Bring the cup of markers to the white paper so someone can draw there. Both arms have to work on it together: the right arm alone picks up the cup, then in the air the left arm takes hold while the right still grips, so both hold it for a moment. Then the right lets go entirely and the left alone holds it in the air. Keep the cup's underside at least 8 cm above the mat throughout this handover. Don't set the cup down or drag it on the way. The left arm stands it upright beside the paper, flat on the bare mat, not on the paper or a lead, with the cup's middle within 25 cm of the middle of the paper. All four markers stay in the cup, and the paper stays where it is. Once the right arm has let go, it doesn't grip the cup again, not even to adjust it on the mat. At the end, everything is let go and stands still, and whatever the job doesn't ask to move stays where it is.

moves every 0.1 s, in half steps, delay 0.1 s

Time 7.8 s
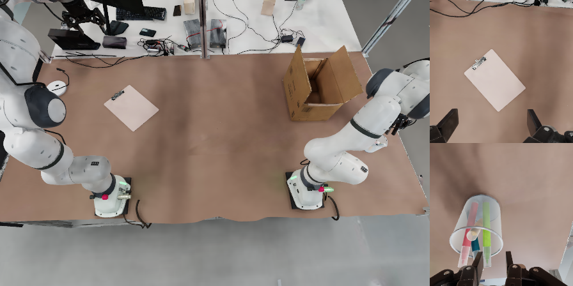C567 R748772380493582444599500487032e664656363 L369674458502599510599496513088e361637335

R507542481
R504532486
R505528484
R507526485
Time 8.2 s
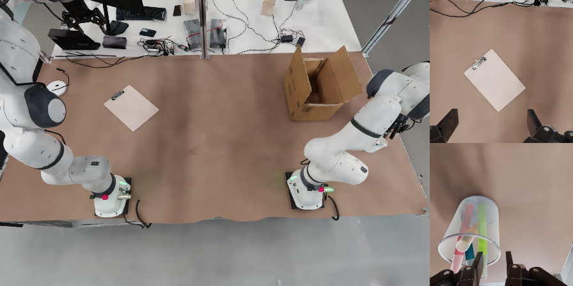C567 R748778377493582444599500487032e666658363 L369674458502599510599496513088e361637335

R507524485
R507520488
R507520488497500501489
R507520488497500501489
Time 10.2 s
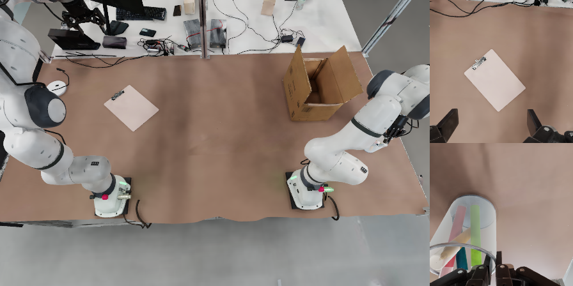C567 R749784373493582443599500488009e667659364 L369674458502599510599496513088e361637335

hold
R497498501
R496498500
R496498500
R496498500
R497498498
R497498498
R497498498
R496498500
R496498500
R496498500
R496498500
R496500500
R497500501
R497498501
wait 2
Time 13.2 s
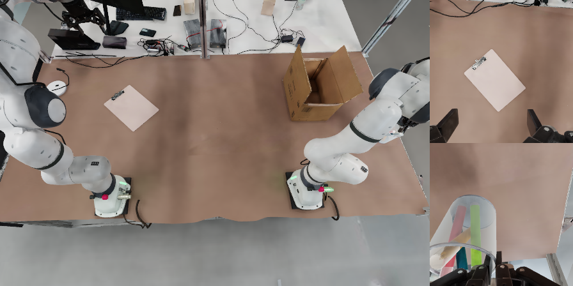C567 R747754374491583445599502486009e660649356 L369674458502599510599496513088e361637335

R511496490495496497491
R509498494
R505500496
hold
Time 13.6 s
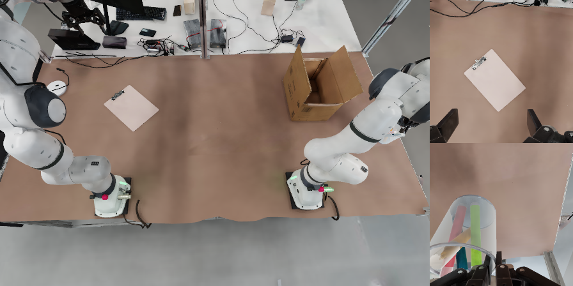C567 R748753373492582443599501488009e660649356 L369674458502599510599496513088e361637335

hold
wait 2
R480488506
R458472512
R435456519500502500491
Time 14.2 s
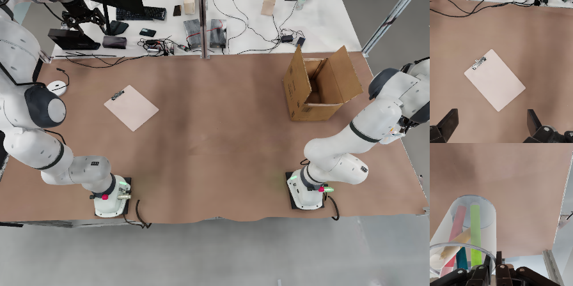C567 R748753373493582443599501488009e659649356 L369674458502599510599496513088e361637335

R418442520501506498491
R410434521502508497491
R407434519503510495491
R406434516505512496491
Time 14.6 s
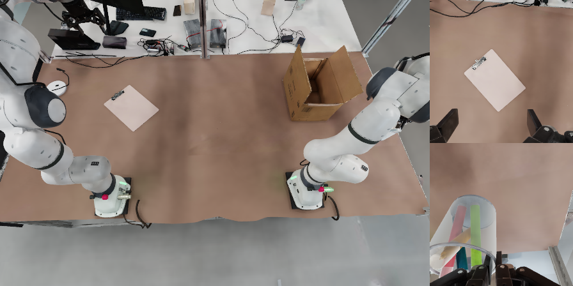C567 R737745378491581442599502487009e654645353 L369674458502599510599496513088e361637335

R407438514504512498491
R407440514504514498491
R406442516504516498491
R404444519504518498491
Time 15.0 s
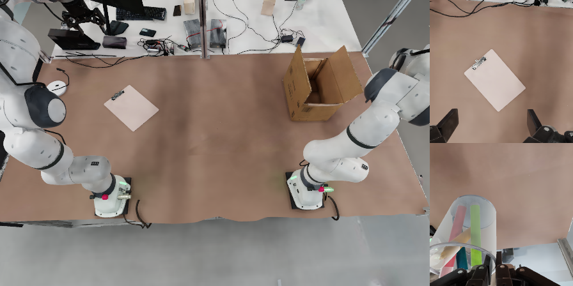C567 R727737380490580441599501484009e649642348 L369674458502599510599496513088e361637335

R403444521505518499491
R402444523505518499491
R402444523507518500491
R402442523507520500491
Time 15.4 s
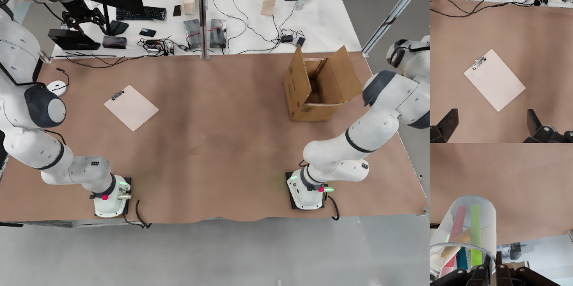C567 R714728383487580442598500478008e644639343 L369674458502599510599496513088e361637335

R402442523507520500491
R403444521505520499491
R403442521505518499491
R402442523505518499491
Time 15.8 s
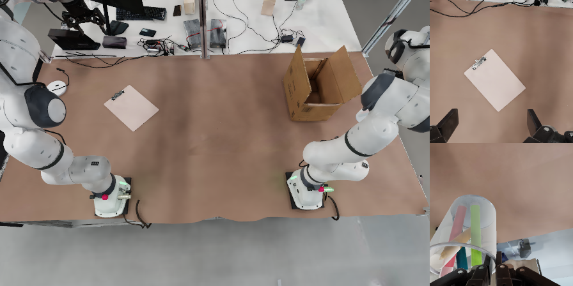C567 R702720386483581443596500471008e640637339 L369674458502599510599496513088e361637335

R405442522505518499491
R407442523504520500491
R407440523504520500491
R410438525504520500491
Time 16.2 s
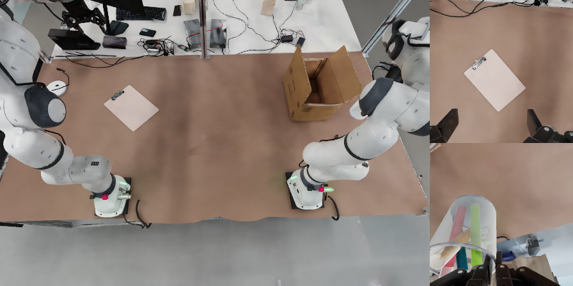C567 R691713389480581445594500466008e637636335 L369674458502599510599496513088e361637335

R409436527504518500491
R411434528504518500491
R411436528504518500491
R411434528504518500491
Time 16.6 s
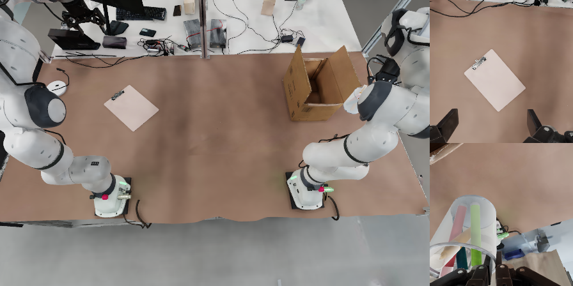C567 R678704392477581446591500460008e635635331 L369674458502599510599496513088e361637335

R412434526504520500491
R412434526503520499491
R410434525503520499491
R409436527503518499491
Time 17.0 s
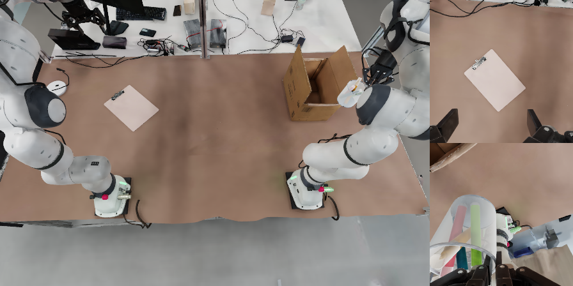C567 R668697395474581448589500454008e633634329 L369674458502599510599496513088e361637335

R410438525503518499491
R405448526502518501491
R400458526503518502491
R397468527503518502491
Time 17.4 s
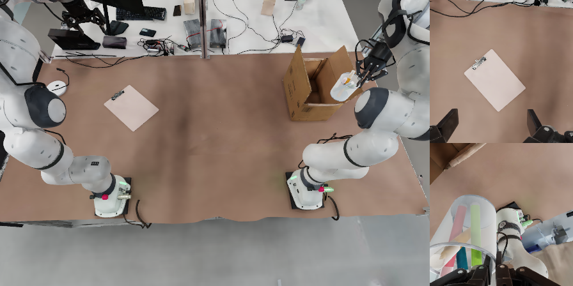C567 R655689398471582450586499449008e631634328 L369674458502599510599496513088e361637335

R395478527502518501491
R393486526502518501491
R394494525502518501491
R394504525502520501491
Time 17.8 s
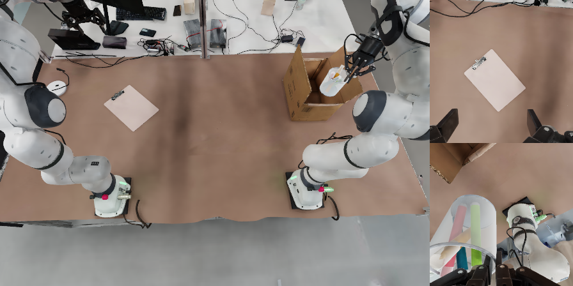C567 R641686402468582452583499444008e629634326 L369674458502599510599496513088e361637335

R395512527503520502491
R396518529504520500491
R395522530504520500491
R394524529504522500491
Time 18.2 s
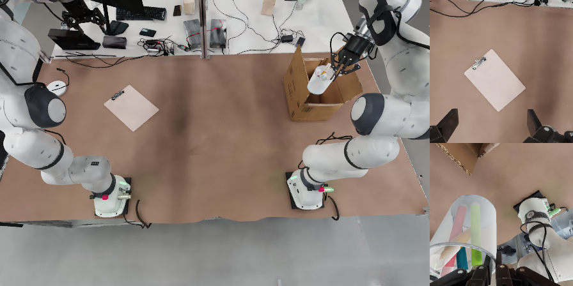C567 R627688405466581453580498439008e628634325 L369674458502599510599496513088e361637335

R395524527506522501491
R396526529506522501491
R397526527506522501491
R397526527505522503491
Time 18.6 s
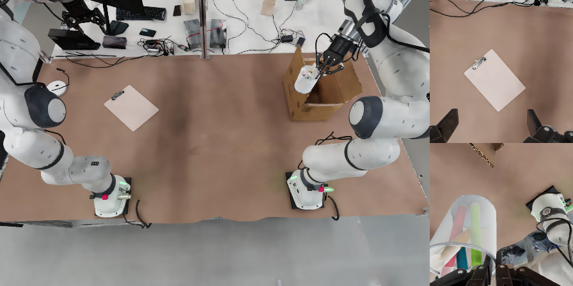C567 R614692409464582456576498435008e626634324 L369674458502599510599496513088e361637335

R397528527503522502491 L513506501498496499494
R397530527503522502491 L526510504496492500494
R399532528503522502491 L537516504494488499500
R401532529503522502491 L559524507491480499495
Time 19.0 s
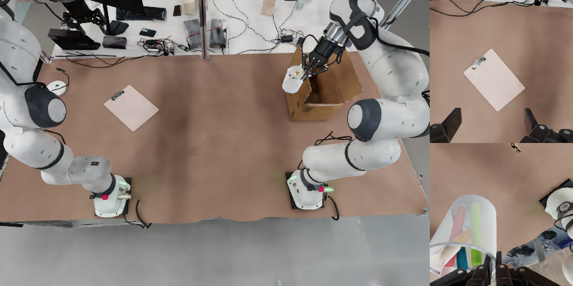C567 R598698413461582459571498430008e625634324 L371675458502600510599496515082e362637336

R401532529503522502491 L572528508487474499495
R402532530502522504491 L581528509484470500500
R401532532502522504491 L583528513482468499494
R400534533502524504491 L581528516482468499494
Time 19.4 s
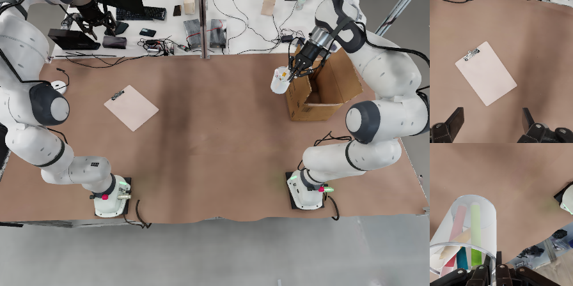C567 R587702415459583462567499426008e623634324 L381679458503600505597496525077e363638340

R402534534502522504491 L578526517483466497495
R399534535500522504491 L580526518483466497494
R399534535500522504491 L583524517484466495494
R401534536500522504491 L586524517484466495494
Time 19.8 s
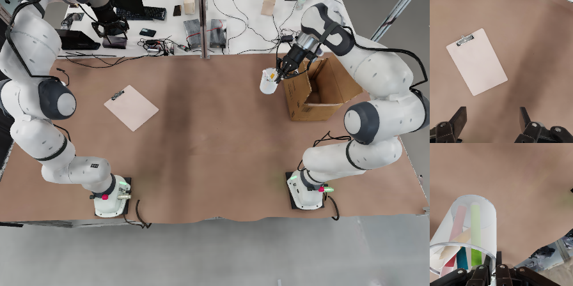C567 R574708419457583465562500422008e622634325 L393685459505600497591497540068e365641347

R400534538500522504491 L588524516484466492494
R400532538500524504491 L588524516483466490494
R400532538500524504491 L588522516483466490500
R401532536500522504491 L588524516486466489495
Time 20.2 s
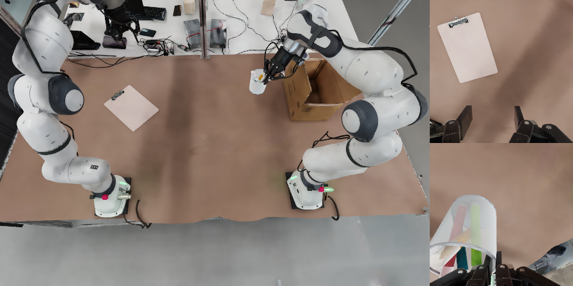C567 R560714422455584469557500418008e621634329 L405690461508599491584498555059e368645355

R401532536499522506491 L591524515486464489495
R401530536497522505491 L591524513486466489500
R400530538497524505491 L591524515486466489480
R399530539497524505491 L591524515487466487480
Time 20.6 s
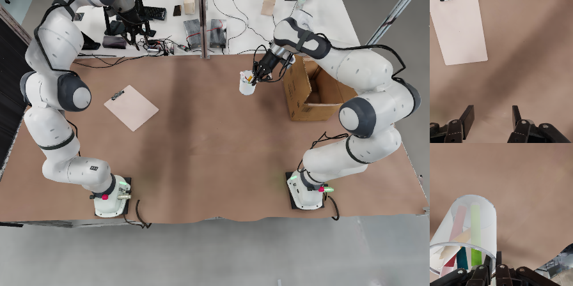C567 R548720425454584472552500415008e619635334 L417695462515598486573498568052e371649361

R397526543499522506491 L592526518488466486483
R396524545499522506491 L593528521489464487493
R396524545499522506491 L593528524492464486500
R396524545497522505491 L592528523492466486500
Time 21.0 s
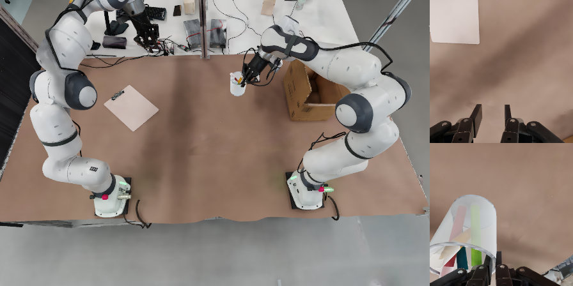C567 R533727429452584476545501411008e617637341 L431701463524595482559500580033e374653365

R396524545497522505491 L593530521492466486500
R398526546497522505491 L592532518493464484500
R399528547497522505491 L591534515493464484500
R401530548498520503491 L587538511493464484500
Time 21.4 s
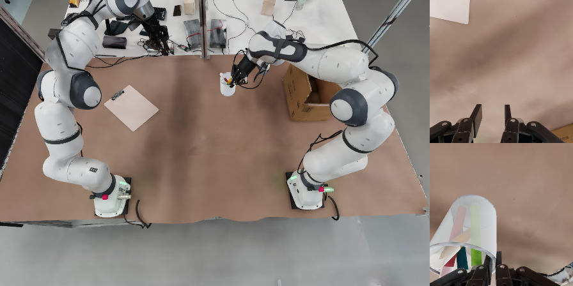C567 R521731432449584479540501408008e615639347 L443706465533593483548499588033e376655367

R401530548498520503491 L586540508493466484500
R401528548498518503491 L583542506493466484500
R399528547498516503491 L581546505494468487500
R398528548498516503491 L581548502496470488500
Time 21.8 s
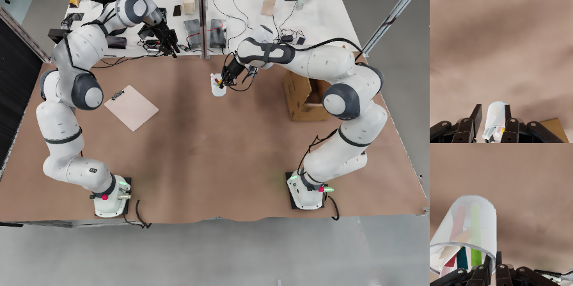C567 R508737435448584482535501406008e611643355 L455712467542590486533499594033e377656367

R398528548498514503491 L581550502496472488500
R401528548498512503491 L573554500496480491500
R411524547498512503491 L559552498499486495500
R422520544498512503491 L548548498499492497500
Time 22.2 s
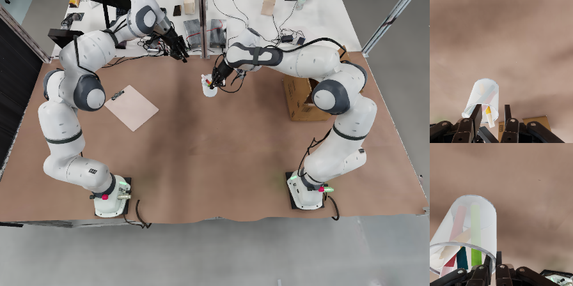C567 R494743439448584483533501406008e605649364 L467722467548587489522500598033e380657367

R436516543498510503491 L539538500499494497500
R447510541498510503491 L532530501
R457506537498510503491 L527524502
R463504534498510503491 L522520502
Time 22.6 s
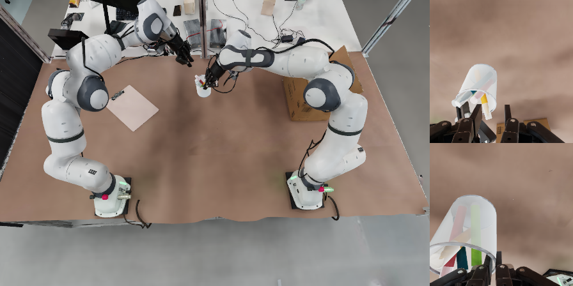C567 R487746441448584483533501406008e601654369 L471727467548587489521501598033e382658368

R470502531499510502491 L521516501
R474500528499510502491 L521516501
R475500527499510502491 L519514500
R475500527499510502491 L519516500
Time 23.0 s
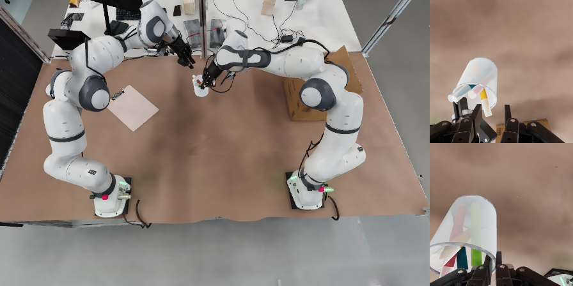C567 R484747442448583483533501406008e599657371 L473730466548587489521501598033e382659369

R478500524499510502491 L518512501
R481498524499510502491 L515508502
R487496522499510502491 L512502503
R489494522499510502491 L511500502
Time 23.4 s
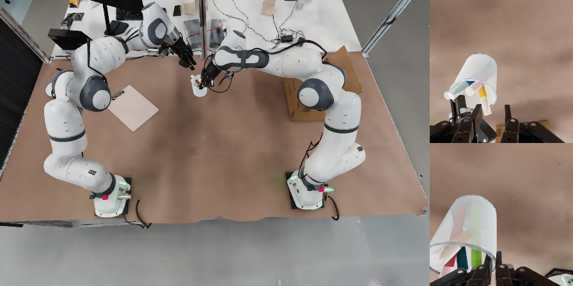C567 R482748443447583483533501406008e598658372 L474732466548587489521501598033e383660369

R492494521499510502491 L511498502
R493494519499510502491 L509498501
R492496516499508502491 L505500499
R494498510499506502491
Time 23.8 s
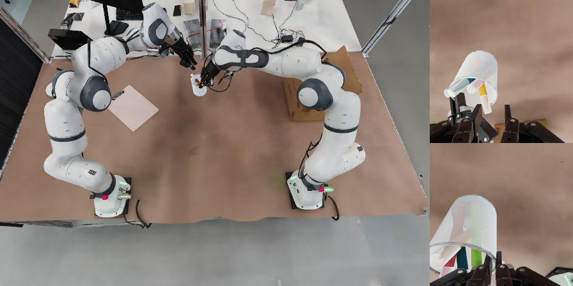C567 R481747445447583484530501405008e598659373 L475732467549586490520500598033e383660369

R497500505
hold
hold
hold
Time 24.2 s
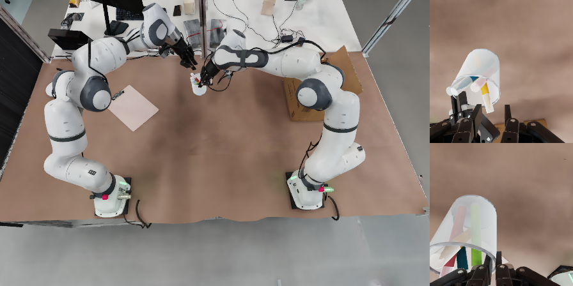C567 R481747446446583484528500404008e597659373 L476732467549586490519500598033e383660369

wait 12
L502522504499496502500
L508546507497492501500
L508544507499494502500
L517550506497494501500
L527550505
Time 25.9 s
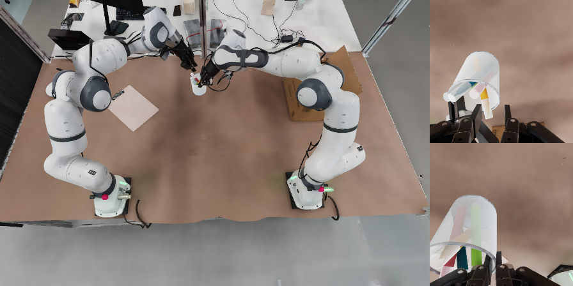C567 R481747446446583484528500404008e597659373 L476736466549587491517501599033e383660369

L530546504
L532544505
L529538506
L526534507
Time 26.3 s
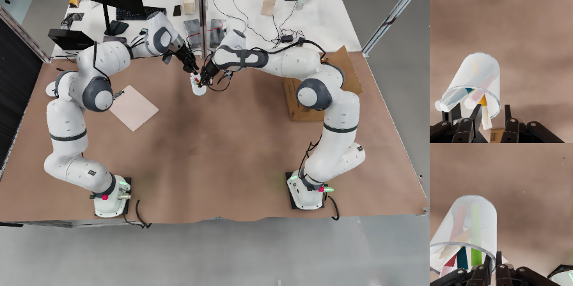C567 R481747446446583484528500404008e597659373 L478741466549587491516502599033e385661370

L521526508
L521524508500498500489
L520524510500498500489
L521526508500498500492
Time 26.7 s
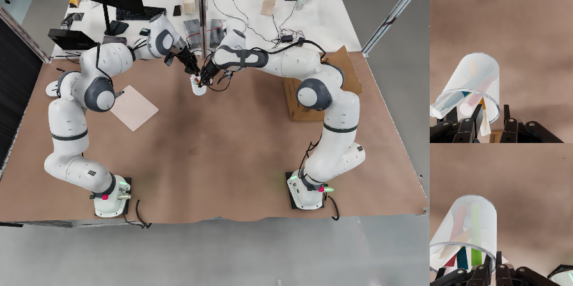C567 R481747446446583484528501404008e597659373 L480744466549587491515502599022e386662371

L521528508
L519526507
L516520508
L514516508
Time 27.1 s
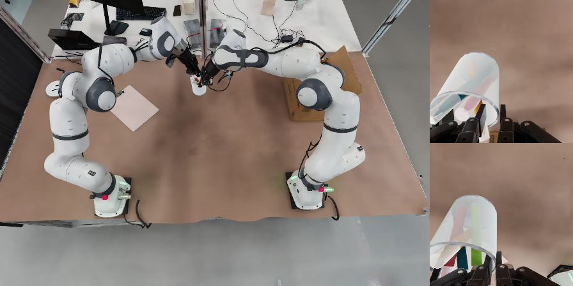C567 R481747446446583484528501404008e597659373 L481746465549587491515502599022e386663371

L513512510
L513510510
L511510509
L511510509
L508506510500500500479
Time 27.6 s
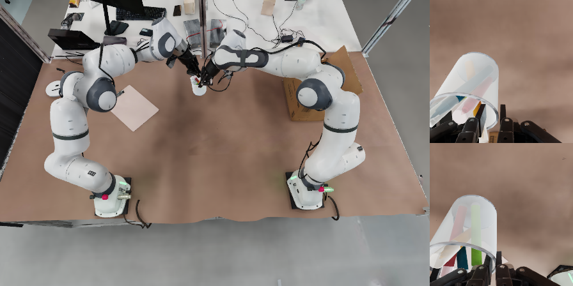C567 R481747445446583484529501404008e597659373 L482747465549587491515502599022e387664372

L505502510502500501479
L504500509503500499482
L501498505500500500491
L499498502500500500492
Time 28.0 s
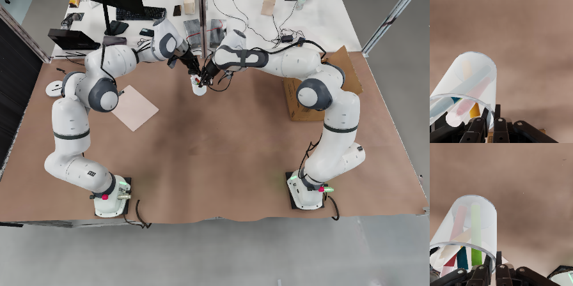C567 R481747446446583485529501404008e597659373 L483748466549586491514502599009e387665372

R497498498 L499498502500500500492
R497498498
R495498497
R495498497
R495500497
R495500497
R495500497
R495500497
R495500497
R495500497
R497500498
R497500498
R497500498
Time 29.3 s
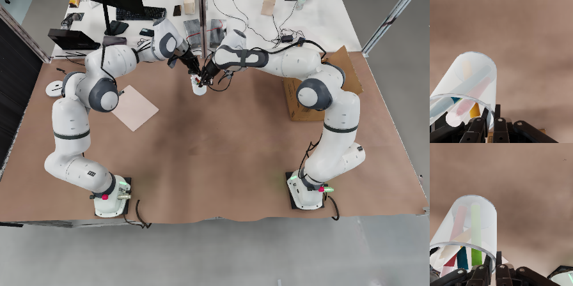C567 R481747446446583485529501404008e597659373 L483748466549587491515502599009e388665373

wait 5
R497500498498500499514
R497500498498500499513
R497500498498500499513
hold
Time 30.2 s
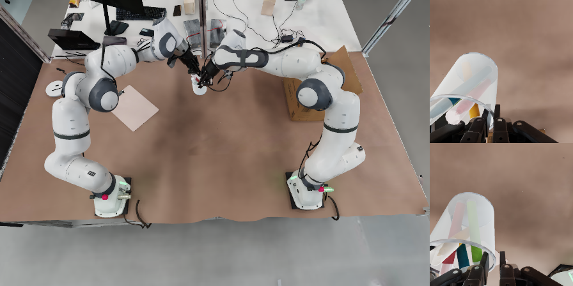C567 R480747445446583484528500404019e597659373 L482748467549587491514502599008e387665373

R504502505 L504500498
R504502505 L504500498
R504502505 L504500498
R504502505 L504500498
R504504505 L505500496
R504504505 L505500496
R504504505 L504500498
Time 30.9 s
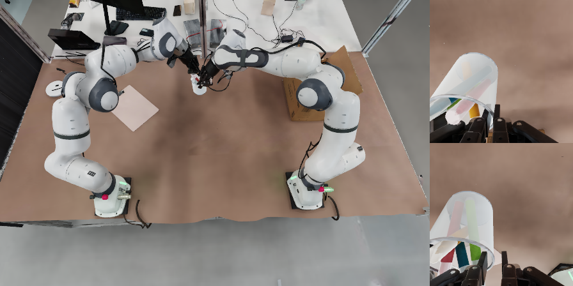C567 R480747445446582484528500404022e597659373 L482748467549587491514502599008e387665373

R514492508503498499511 L502500497
R522478511503498499511
R537454516503500499508
R554434519 L500502496
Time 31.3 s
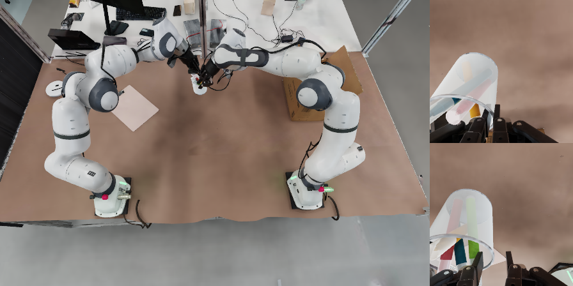C567 R480745445446582483529500404033e598659373 L483748467550586492514501599008e387665373

R569418521 L478510501
R576412518 L455516508
R569422514 L444518508
R565428509500500500540 L423524512
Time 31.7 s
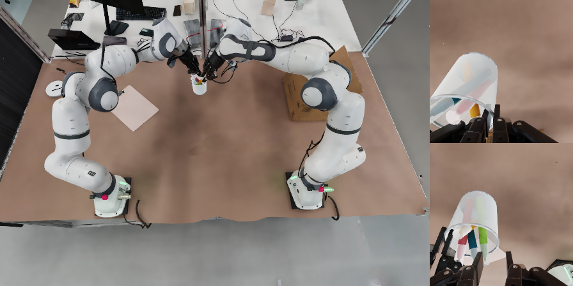C567 R487735448446583484529500404033e601655370 L481749468549587491514502599008e387665373

R561432507500500500540 L410526513
R560432508499500502540 L402526511
R558434509501500503540 L397524508
R553438509501500503534 L395522504
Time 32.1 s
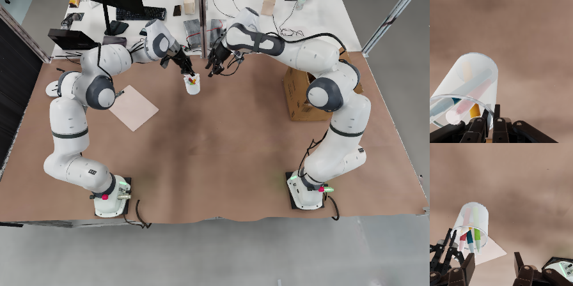C567 R494724450447583484529500404058e604652367 L470754472549587492513502599008e383665374

R549444508501500503525 L397520501
R537462504501500503516 L395518500
R527478502501500503507 L395518500
R517492499 L396518498504504500493
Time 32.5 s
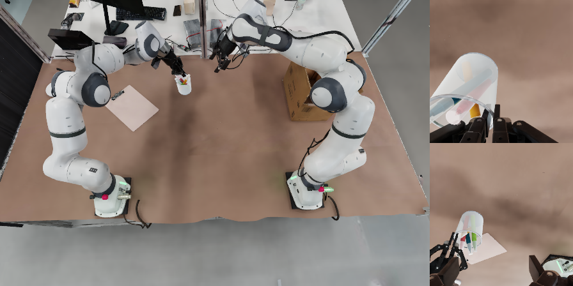C567 R499717452447584484529500404088e606650366 L456759475549587491513503599008e378665376

R514498499 L396518498
R513498498 L396516498
R514498499 L399516497
R514498499 L398516499
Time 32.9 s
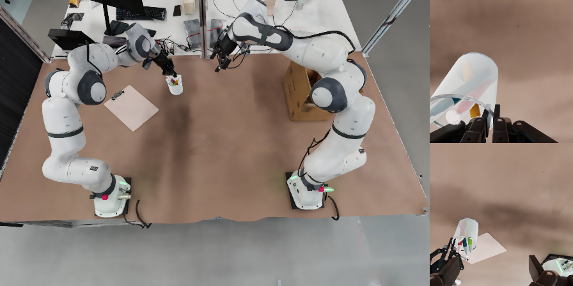C567 R499716452447583484529500404088e607649365 L442764478549587492513502599008e373664376

R514500497 L399516497
R510500495 L401518498
R506500494 L406526497
R502500497 L412534496
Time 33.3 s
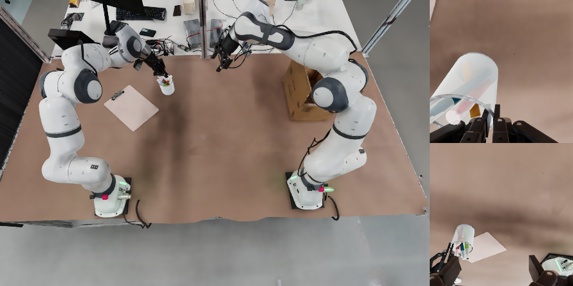C567 R501716452446583484529500404088e607649365 L428768481548587494512500599008e368665377

L423538496498506496493
L443532494498506496493
R498502503 L463534492498506496493
R497502505 L478534489498506496493
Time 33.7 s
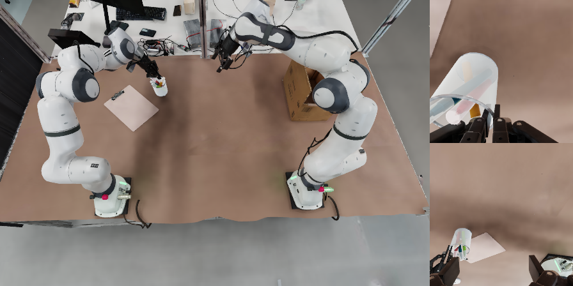C567 R501716451447583484529500404088e608648364 L417774483548588494512501599008e365666379

R497500505 L486532492499506497493
R497500505 L490530494
R495500504 L488524497
R495500504 L488520500
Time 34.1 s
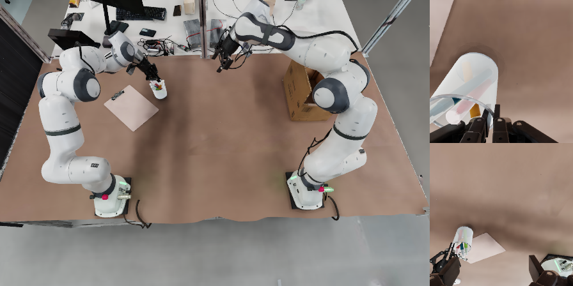C567 R501716451447583484529500404088e608648364 L415779481548587492513502599008e364668380

R495500504 L488516500
R496500502 L491516499
R496500502 L493516500
L493514500
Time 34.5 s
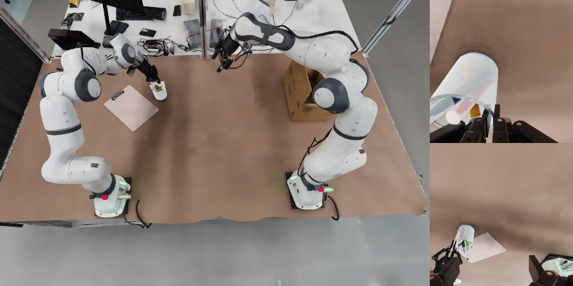C567 R501716451446583484529500404088e608648364 L415782481548588492514502599008e364669381

L493510500
L493504500
L493500500
L493496500
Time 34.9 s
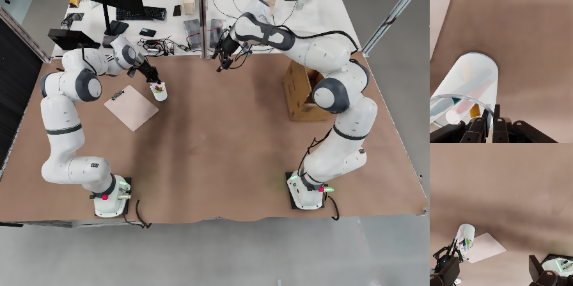C567 R501716451446583484529501404088e608648364 L415784481548587492514502599008e364670382

L493496500
L494498499
L498498496
L500498496
